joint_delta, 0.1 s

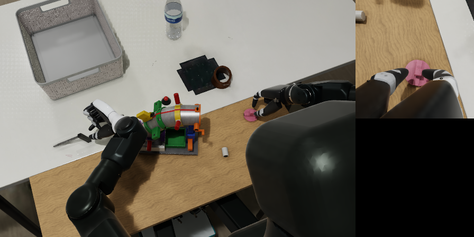R joints -69 -65 94 -1 32 22 4, 463 -276 48, 15 52 -84, 97 -24 2, 19, tips -21 56 216, -14 91 210, -21 60 145, -42 70 137, -64 81 133. L joints -62 22 -60 28 84 -5 -66, 574 239 67, 3 66 -75, 96 -24 -17, 20, tips 24 98 184, 18 139 182, 26 99 132, 45 106 120, 66 117 112. Camera -4 184 1107, 44 -18 -88, -38 -93 0

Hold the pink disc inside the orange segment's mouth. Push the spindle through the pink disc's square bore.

R480499527502511489488509t500500500i500499500 L491486497540496500515509t500501500i500500500
